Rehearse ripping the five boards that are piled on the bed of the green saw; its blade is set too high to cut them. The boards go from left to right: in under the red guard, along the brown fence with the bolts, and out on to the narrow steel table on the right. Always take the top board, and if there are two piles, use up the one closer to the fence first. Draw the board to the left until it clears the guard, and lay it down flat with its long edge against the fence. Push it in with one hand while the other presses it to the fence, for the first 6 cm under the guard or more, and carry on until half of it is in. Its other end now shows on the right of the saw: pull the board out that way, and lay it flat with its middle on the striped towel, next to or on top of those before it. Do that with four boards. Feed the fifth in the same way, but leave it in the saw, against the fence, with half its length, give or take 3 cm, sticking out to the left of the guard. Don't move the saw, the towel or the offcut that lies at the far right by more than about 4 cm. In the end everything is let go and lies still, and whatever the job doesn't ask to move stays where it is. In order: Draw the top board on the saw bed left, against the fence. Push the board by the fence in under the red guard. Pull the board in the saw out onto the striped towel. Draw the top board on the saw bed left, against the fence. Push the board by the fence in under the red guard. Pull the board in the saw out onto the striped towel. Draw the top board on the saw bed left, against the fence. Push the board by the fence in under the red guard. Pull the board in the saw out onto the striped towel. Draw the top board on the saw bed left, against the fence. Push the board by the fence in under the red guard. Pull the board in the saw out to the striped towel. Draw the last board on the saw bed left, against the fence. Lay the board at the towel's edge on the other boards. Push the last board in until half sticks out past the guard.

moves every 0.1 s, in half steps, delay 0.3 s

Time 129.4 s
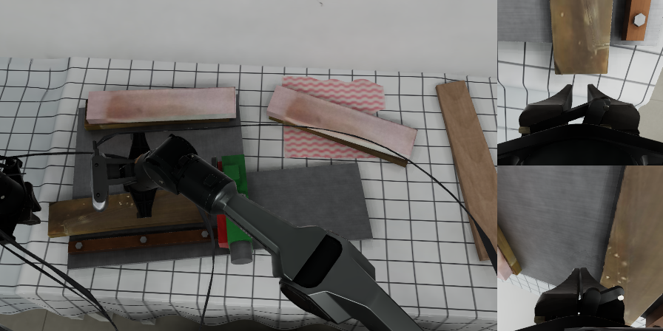C565 R438708340451584526511535407000 L401708323508600501513500401016

R493532491 L500516498
R491534493 L502524496
R494530495 L504528496
R498522494 L508524495
R499520492 L512518497
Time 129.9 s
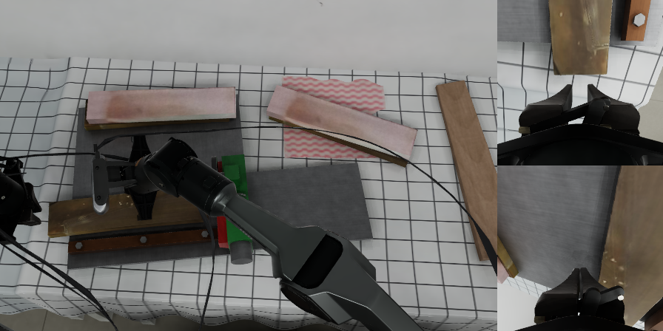C565 R438711339452584525511535407000 L401709323509600500513499401016

R502510474 L516512499
R503504458 L522508500
R500504452 L522506498
R498506454 L522504496
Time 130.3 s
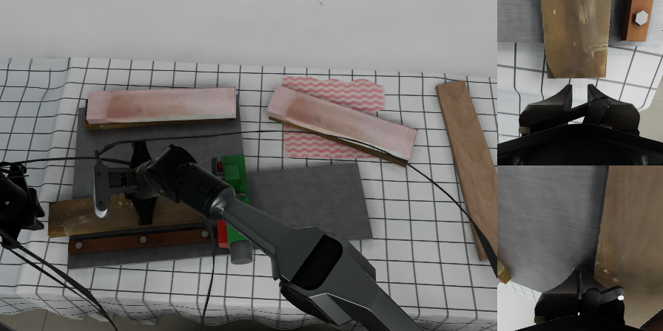C565 R438714339452584526511535407000 L401712322508600500512499401016

R501510468 L520502494
R506512479 L520500494
R527518486495502490500 L538500497
R545520488493506483500 L556500501
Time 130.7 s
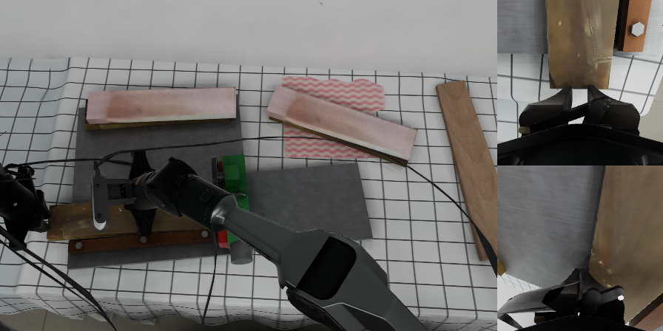C565 R438712333451583528510537408000 L404713321508600499512498401016

R559522491492508477500 L570500502
R568522496492508471500 L575500504
R574522498491510469500 L577502504
R576522498489510469500 L576502502
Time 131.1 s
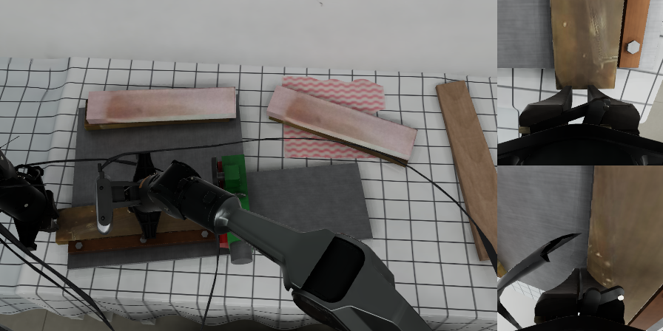C565 R443712332455585528510536407000 L410713322507600500511499401016

R576520498492510471500 L576502502
R576520498492510471500 L574500502
R557504515492508477500 L564500501
R539488533493504485500 L552500500
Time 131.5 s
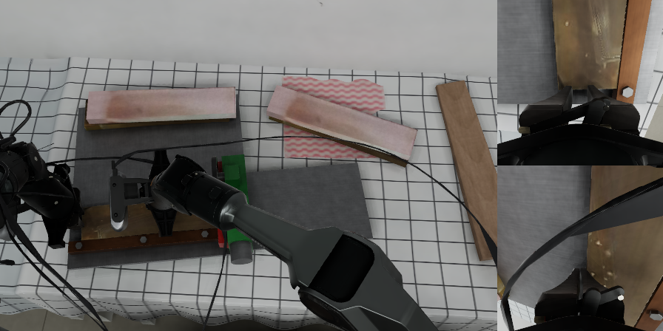C565 R453712333469591528510532406000 L421713323507600500511499401016

R524458522494502499500 L546498500
R514440503495500506500 L548498500
R511432485493500511500 L550498500
R508422473493500515500 L550498502
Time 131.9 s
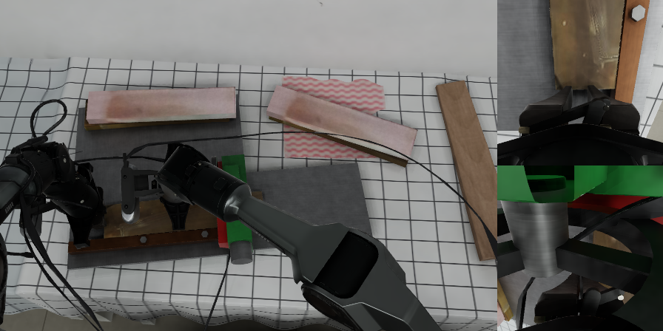C565 R460709337477594527510530405000 L430713323507600499511499401016

R508422471493500515500 L550498504
R510424471493500515500 L549498506
R508450479495500508500 L535498507
R516450481493500509500 L535500505
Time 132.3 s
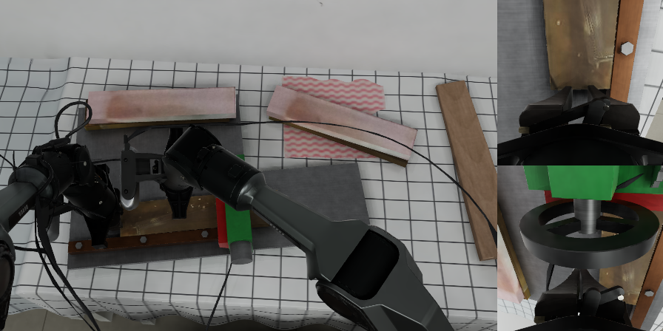C565 R460695335469592525506529404000 L438713322507600499512498401016

R522446478491500509500 L541500505
R526436474491500513500 L548500504
R542438476491502513514 L554500504
R558450479489502511507 L561500505
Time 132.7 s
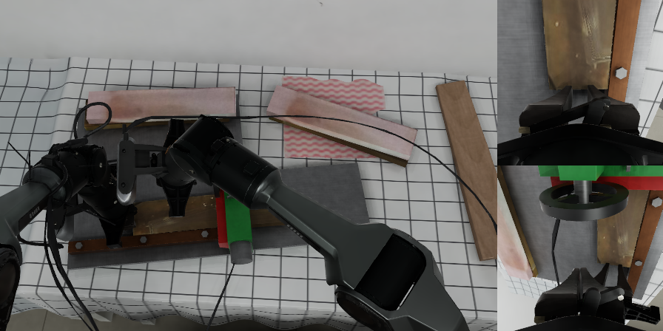C565 R461684331463590524504527404000 L443713322507600499512499401016

R573472486489502507500 L535476507504500500505
R580488491488504505500 L507452507504500500505
R582500495488504505507 L494438523504500498521
R582506497488504505507 L491432537504502496519
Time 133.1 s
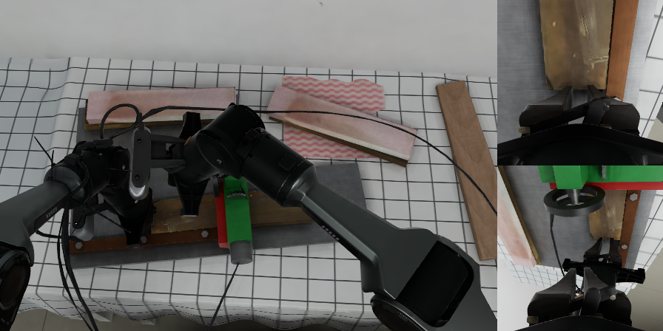C565 R469673327457588520501523403005 L452712323507600500512499401018

R582508499490502503507 L495444557505502492528
R582508499490502503500 L501456566507504489520
R582510497490502503506 L506474570505504490513
R582512495488502503500 L508486572503504488500
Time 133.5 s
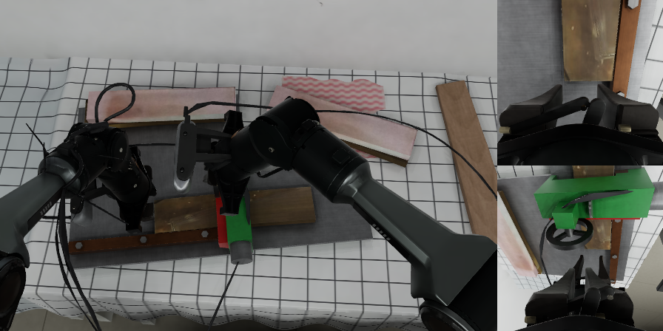C565 R483673326456589516498517401013 L451702329509600503511502401049

R580522495488500501507 L508494574503504488506
R578532496486498499505 L508496574503504488500
R564554495486492497520 L508496574505504488506
R550568496486488495519 L508496576505504488500
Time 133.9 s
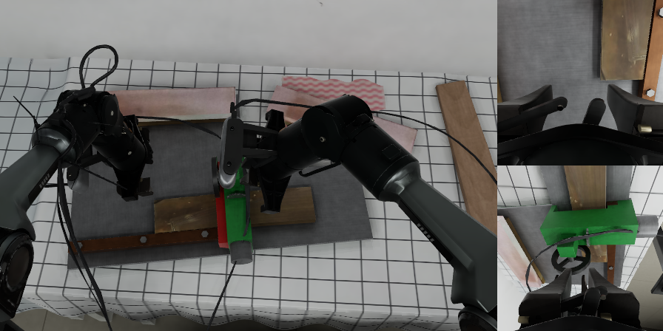C565 R497674327455588513496512401021 L451699342514599506509505401064

R526580498487486493525 L508496576505504488506
R508592501487486491517 L508496576505504488505
R496600504487486491522 L508496576505504488506
R488598505489486491515 L508494574505504488500
